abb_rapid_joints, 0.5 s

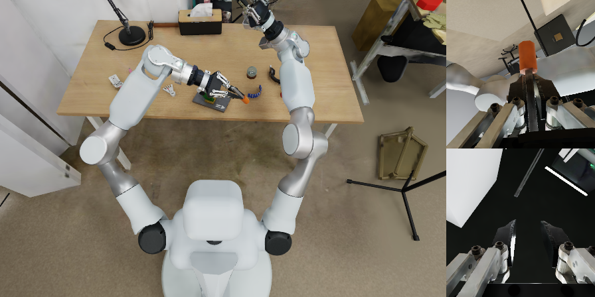R joints -103 -78 47 42 18 -26 78, 602 -63 499, 5 70 71, -85 41 -34, 30. L joints 118 58 -126 -67 100 -17 -74, 422 -87 238, -18 -92 -35, 86 -32 40, 8. Camera -131 -18 877, 48 -1 -88, 0 -100 1
T_ROB_R: MoveAbsJ [-102.8,-78.0,47.3,42.1,17.6,-25.8,77.5], vmax, fine, tool0;
T_ROB_R: g_MoveTo 29.7;
T_ROB_L: MoveAbsJ [117.9,58.5,-125.9,-67.2,99.8,-17.3,-74.2], vmax, fine, tool0;
T_ROB_L: g_MoveTo 7.8;

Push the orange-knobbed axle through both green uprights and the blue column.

T_ROB_R: MoveAbsJ [-105.8,-77.7,49.6,38.5,4.5,-30.5,80.4], vmax, fine, tool0;
T_ROB_R: g_MoveTo 30.0;
T_ROB_L: MoveAbsJ [112.5,57.0,-118.6,-66.0,106.0,-14.5,-70.4], vmax, fine, tool0;
T_ROB_L: g_MoveTo 0.0;
